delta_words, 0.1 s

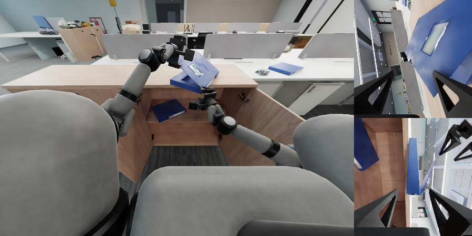R 138 311 503, -29 -1 96, 0 -100 -1, 74. L 30 150 635, 52 33 78, -22 94 -25, 89. Base. Camera 1219, 0 72 70, 100 0 0

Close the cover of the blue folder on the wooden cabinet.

R right 19 up 9 away 7 tipaway 1 ccw 7 open 1 L left 11 down 24 away 10 tipnear 2 ccw 1 B500500500
